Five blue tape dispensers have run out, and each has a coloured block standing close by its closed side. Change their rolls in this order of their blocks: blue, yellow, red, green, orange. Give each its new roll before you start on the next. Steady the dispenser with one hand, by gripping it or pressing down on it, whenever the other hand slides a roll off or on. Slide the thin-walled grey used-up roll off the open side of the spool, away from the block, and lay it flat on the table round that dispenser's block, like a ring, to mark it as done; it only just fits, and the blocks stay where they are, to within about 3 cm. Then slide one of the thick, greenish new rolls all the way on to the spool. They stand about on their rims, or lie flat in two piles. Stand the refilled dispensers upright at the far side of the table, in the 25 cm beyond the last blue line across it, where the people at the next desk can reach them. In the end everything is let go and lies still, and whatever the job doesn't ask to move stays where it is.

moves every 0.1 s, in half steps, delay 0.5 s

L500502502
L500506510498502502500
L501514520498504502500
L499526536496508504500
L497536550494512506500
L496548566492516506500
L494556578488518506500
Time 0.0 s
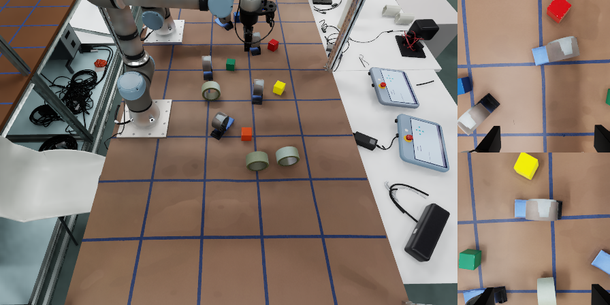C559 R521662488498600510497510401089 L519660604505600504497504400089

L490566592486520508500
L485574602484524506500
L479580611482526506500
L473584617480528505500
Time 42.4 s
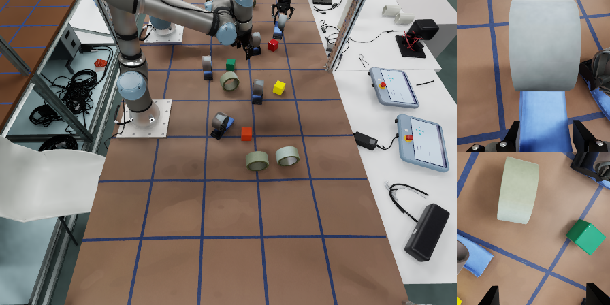C559 R521698520505598519450486585086 L580713606483584448402492519053

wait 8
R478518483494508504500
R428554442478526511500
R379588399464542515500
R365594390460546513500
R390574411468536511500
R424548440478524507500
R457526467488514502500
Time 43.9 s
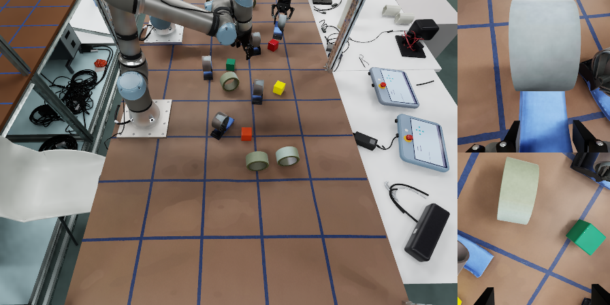C559 R521698519504598518451486586089 L580713606483584448402492519053

R480512485494506500500
R490506494
R496502498
hold
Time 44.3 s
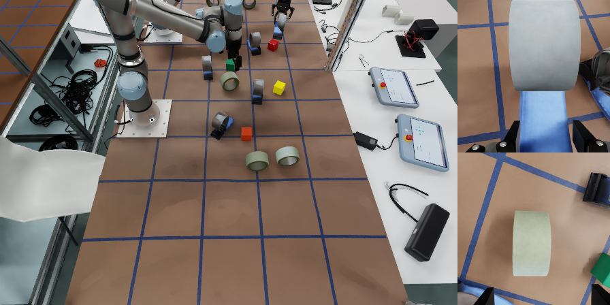C559 R507708508501600504466496594089 L580713606483584448402492519053

hold
hold
hold
hold
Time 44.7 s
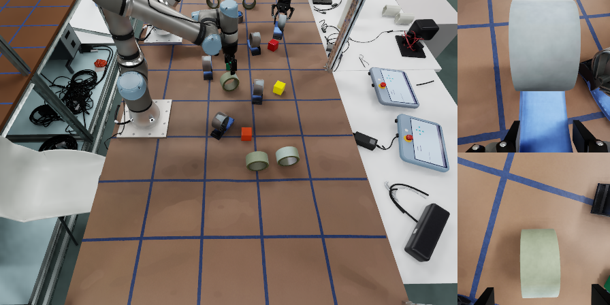C559 R503710505500600500470500595089 L580713606483584448402492519053

R500510500
R500520500
R500530500
R498538500
R498538500
R498536500
R498534500
R498534500
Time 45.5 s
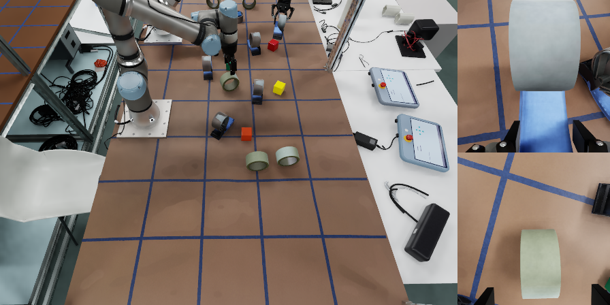C559 R503711505501600500470500595089 L580713606483584448402492519053

R498532500
R498528500
R500524500
R500518500
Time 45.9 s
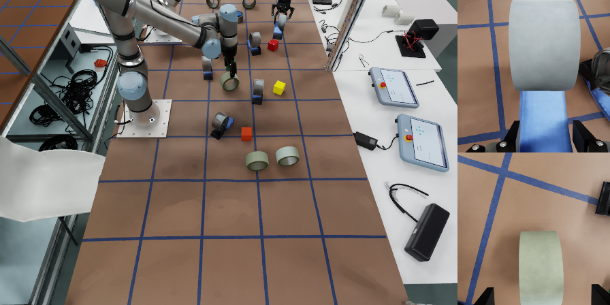C559 R503716505501600500470500595089 L580713606483584448402492519053

R500514500500500502460
R498510500500500502460
R498508500500500502460
R498506500
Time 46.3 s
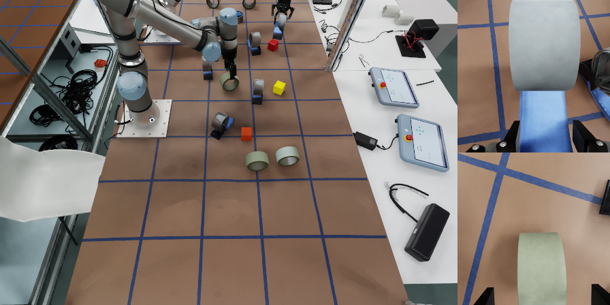C559 R503719505501600500470500595089 L580713606483584448402492519053

R500506500500500500460
R500506500500500500460
R500504500500500500460
R498502498500500500460
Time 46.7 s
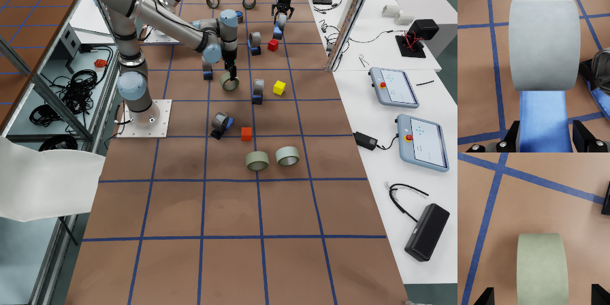C559 R503720505500600500470500595085 L580713606483584448402492519053

R496494498500500502460
R496484498500500502460
R496474498
R498466500
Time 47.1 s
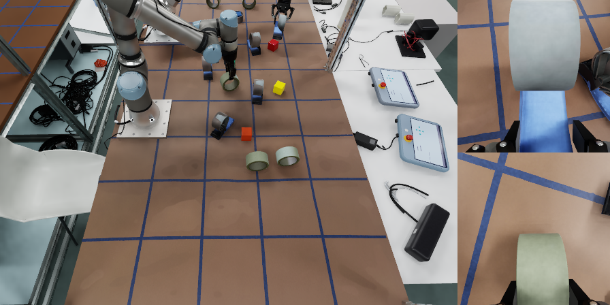C559 R503721505500600500470500595049 L580713606483584448402492519053

R502458500
R502458500
R502466500
R502476500
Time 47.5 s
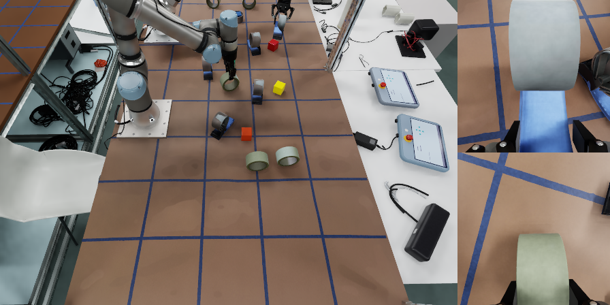C559 R503720505500600500470500595049 L580713606483584448402492519053

R502484500
R502490500
R502494500
hold
